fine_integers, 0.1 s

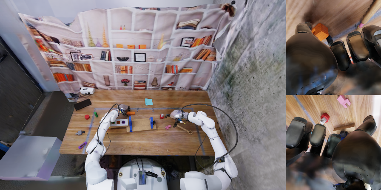R 513 -242 187, -17 30 -94, -87 -50 0, 91, tips 31 -116 241, 30 -226 240, 36 -146 143, 59 -145 137, 72 -151 119. L 710 144 15, 0 -26 -97, 100 -4 1, 42, tips -46 148 226, -46 202 224, -21 159 126, 2 160 127, 18 171 111. Camera -65 37 1289, 62 -3 -78, -2 -100 2
51327,-24242,18733,-25365,14632,4503,9061,3149,-11573,24143,3032,-22566,24009,3602,-14579,14285,5936,-14541,13746,7180,-15110,11863,70979,14413,1478,21193,20360,-2698,4213,-4635,14773,22560,-4602,20239,22386,-2075,15950,12645,177,15997,12662,1810,17137,11109

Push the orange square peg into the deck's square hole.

51327,-24241,18734,-25365,14624,4506,9173,3157,-11632,24160,3052,-22523,24017,3592,-14590,14273,5936,-14541,13746,7180,-15110,11863,70946,14413,1158,21274,20291,-2714,0,-4113,15886,22201,-4202,19113,22145,-2075,15950,12644,178,15996,12665,1809,17139,11107
